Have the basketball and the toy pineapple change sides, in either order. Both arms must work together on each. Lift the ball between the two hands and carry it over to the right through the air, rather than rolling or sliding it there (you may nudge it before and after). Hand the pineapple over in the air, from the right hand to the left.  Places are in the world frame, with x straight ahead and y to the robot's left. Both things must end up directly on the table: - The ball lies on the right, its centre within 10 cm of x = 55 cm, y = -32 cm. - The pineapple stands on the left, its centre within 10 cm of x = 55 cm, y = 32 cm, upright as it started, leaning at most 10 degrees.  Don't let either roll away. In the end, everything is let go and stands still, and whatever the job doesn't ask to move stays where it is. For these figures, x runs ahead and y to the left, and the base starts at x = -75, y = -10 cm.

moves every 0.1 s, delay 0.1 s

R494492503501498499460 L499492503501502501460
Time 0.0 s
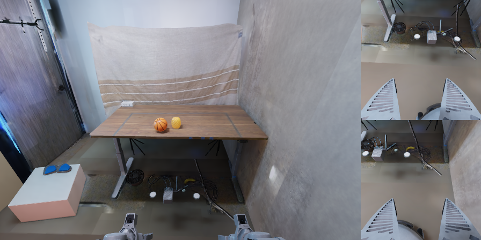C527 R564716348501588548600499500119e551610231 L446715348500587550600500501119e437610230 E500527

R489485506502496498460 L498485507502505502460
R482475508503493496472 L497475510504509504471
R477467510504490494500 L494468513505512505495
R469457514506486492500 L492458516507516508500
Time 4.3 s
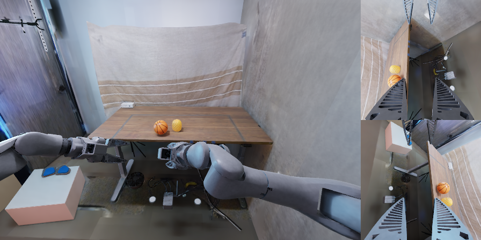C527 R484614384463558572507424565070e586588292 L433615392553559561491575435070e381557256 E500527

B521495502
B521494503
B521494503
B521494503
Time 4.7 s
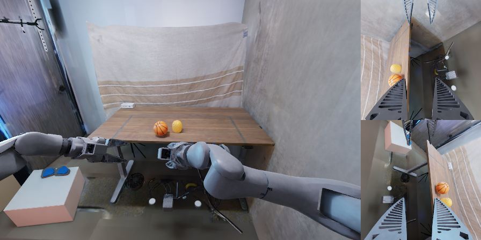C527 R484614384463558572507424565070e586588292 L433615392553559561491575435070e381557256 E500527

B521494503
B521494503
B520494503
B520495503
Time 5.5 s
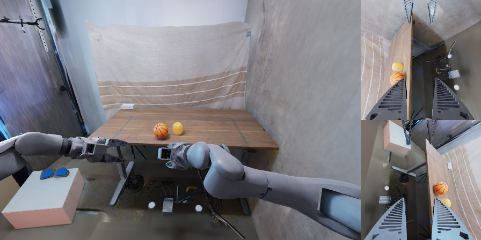C527 R484614384463558572507424565070e586588292 L433615392553559561491575435070e381557256 E500527

B521494503
B521494503
B520494503
B520494503
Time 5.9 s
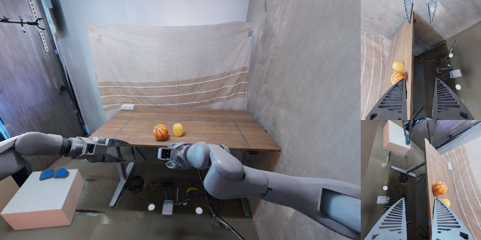C527 R484614384463558572507424565070e586588292 L433615392553559561491575435070e381557256 E500527

B520495503
B521495503
B521495502
B521494503
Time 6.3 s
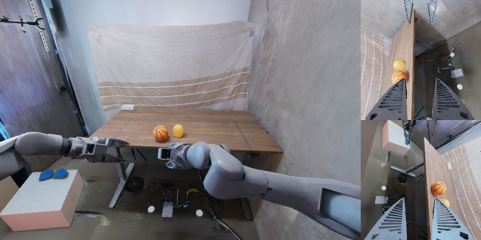C527 R484614384463558572507424565070e586588292 L433615392553559561491575435070e381557256 E500527

B521494503
B521494503
B521494503
B521494503
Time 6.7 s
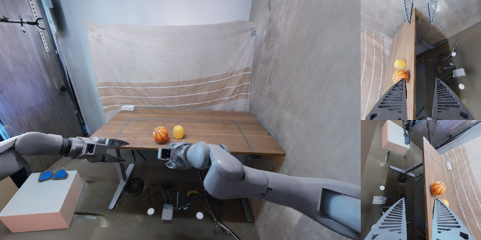C526 R484614384463558572507424565070e586588292 L433615392553559561491575435070e381557256 E500527

B520494503
B520494503
B520495503
B520495503
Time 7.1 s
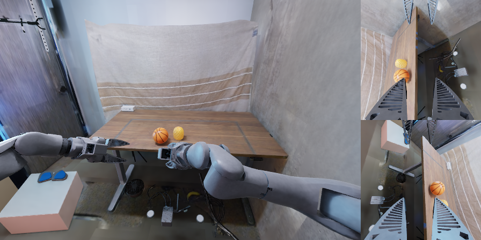C526 R484614384463558572507424565070e586588292 L433615392553559561491575435070e381557256 E500527

B521495503
B521494503
B521494503
B521494503
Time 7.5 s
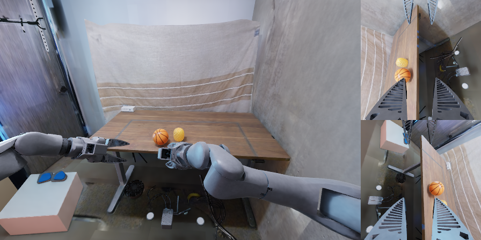C526 R484614384463558572507424565070e586588292 L433615392553559561491575435070e381557256 E500527

B521494503
B521494503
B521494502
B520494503
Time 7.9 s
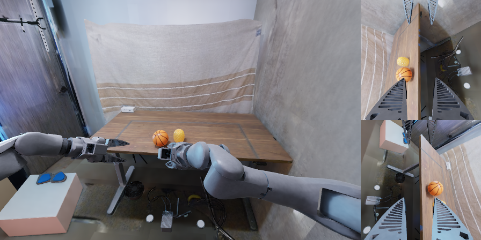C526 R484614384463558572507424565070e586588292 L433615392553559561491575435070e381557255 E500527

B520495503
B520495503
B520495503
B521494503
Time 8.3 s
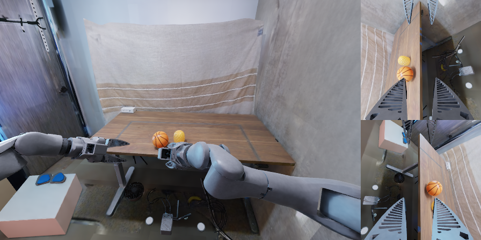C526 R484614384463558572507424565070e586588292 L433615392553559561491575435070e381557256 E500527

B521494503
B521494503
B521494503
B521494503
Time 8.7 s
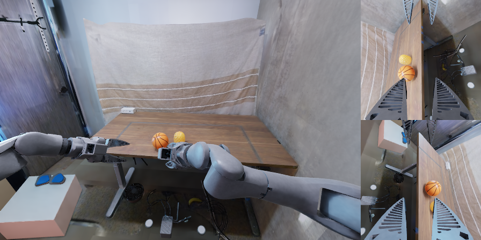C526 R484614384463558572507424565070e586588292 L433615392553559561491575435070e381557256 E500527

B520494503
B520494503
B520495503
B520495502
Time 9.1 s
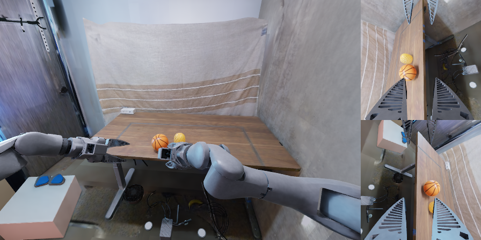C526 R484614384463558572507424565070e586588292 L433615392553559561491575435070e381557256 E500527

B521495503
B521494503
B521494503
B521494503
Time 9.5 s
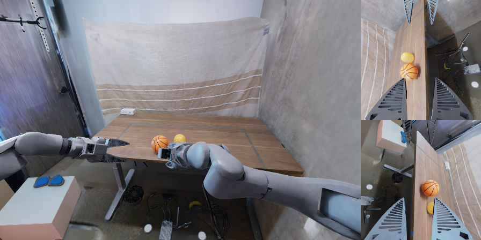C526 R484614384463558572507424565070e586588292 L433615392553559561491575435070e381557256 E500527

B521494503
B521494503
B520494503
B520494503
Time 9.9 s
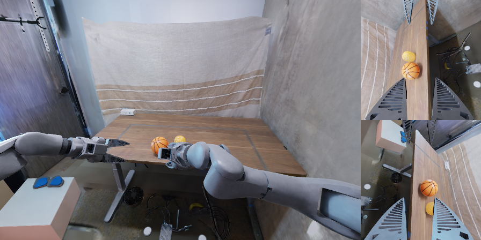C526 R484614384463558572507424565070e586588292 L433615392553559561491575435070e381557256 E500527

B520494503
B520495503
B521495503
B521495503
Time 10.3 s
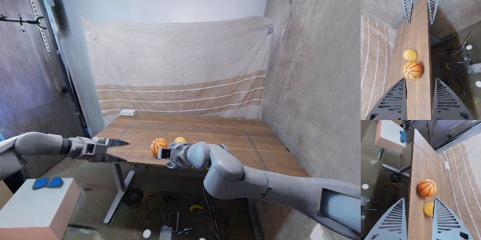C526 R484614384463558572507424565070e586588292 L433615392553559561491575435070e381557256 E500527

B521494503
B521494502
B521494503
B520494503
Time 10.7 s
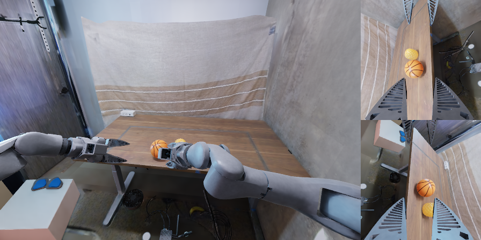C526 R484614384463558572507424565070e586588292 L433615392553559561491575435070e381557255 E500527

B520494503
B520494503
B521494503
B521494503
